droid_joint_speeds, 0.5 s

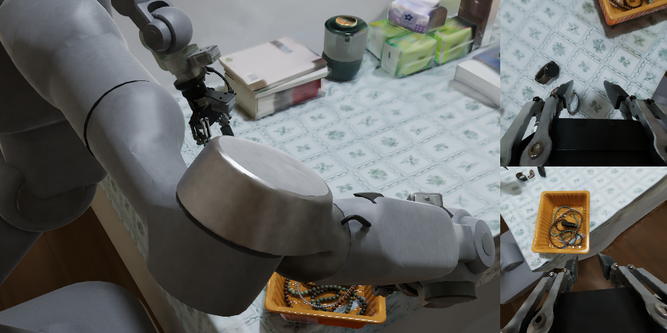R joints 53 1 -117 93 43 -8 -42, 390 -403 173, 25 43 -87, 87 -50 1, 40. L joints -15 -35 91 -112 -70 26 -9, 365 120 101, 23 -39 -89, -84 -54 2, 59. Camera -126 -854 957, 38 67 -63, 87 -49 0

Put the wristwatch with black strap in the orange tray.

[0.00, 0.00, 0.00, 0.00, 0.00, 0.00, 0.00, 0.54, 0.00, 0.20, 0.19, 0.18, 0.34, -0.24, 0.30, 0.33]
